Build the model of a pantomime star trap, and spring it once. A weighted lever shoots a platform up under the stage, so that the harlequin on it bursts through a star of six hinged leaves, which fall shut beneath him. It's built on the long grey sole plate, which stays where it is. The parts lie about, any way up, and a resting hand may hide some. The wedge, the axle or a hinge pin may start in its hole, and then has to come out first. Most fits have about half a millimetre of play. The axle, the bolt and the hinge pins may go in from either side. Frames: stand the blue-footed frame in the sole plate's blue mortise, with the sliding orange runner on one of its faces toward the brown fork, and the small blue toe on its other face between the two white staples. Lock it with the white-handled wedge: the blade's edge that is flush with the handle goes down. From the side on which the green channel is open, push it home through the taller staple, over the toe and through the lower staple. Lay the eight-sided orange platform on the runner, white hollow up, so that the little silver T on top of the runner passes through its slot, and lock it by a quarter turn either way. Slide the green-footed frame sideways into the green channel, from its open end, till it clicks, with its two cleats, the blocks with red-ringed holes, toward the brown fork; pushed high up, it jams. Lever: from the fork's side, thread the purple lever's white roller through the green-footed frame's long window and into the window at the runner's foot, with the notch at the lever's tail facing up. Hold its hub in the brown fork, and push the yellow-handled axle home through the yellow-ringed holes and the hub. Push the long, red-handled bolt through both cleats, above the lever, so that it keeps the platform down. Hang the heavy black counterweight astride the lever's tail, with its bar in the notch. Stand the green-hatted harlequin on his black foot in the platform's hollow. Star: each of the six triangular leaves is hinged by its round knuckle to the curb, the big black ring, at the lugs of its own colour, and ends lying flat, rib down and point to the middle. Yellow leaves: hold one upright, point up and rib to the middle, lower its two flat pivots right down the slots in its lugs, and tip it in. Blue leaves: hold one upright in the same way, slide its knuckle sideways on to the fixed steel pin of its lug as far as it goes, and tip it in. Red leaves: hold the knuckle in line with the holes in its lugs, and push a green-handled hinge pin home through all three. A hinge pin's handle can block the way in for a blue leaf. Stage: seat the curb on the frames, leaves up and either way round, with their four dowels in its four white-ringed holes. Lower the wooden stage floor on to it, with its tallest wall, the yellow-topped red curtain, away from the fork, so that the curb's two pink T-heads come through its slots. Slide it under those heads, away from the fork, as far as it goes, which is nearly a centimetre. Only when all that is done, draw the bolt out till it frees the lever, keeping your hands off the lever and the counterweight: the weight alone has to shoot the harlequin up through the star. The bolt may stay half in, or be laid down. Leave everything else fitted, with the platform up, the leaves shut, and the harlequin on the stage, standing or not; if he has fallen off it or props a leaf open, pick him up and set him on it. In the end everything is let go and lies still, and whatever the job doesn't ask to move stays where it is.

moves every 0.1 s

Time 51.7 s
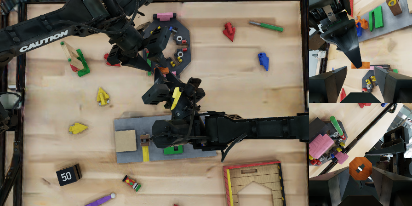C586 R497685284459535584434425499037 L496683283559563450425566494050

L503504498
L502504498
L503504498
L503504498
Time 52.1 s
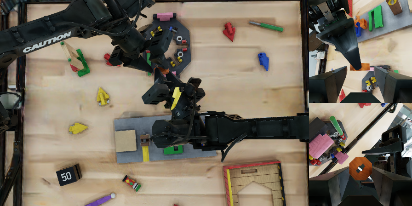C586 R497685284459535584434425499037 L497685282559563450425566495050

L503504497
L501503497
L502504497
L503504498
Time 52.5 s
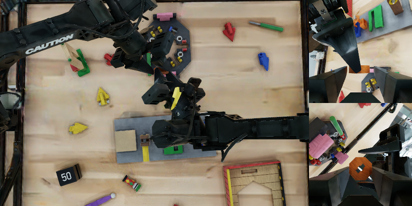C586 R497685284459535584434425499037 L498686281559564450425566495050

L503504498
L502503498
L501502499
hold
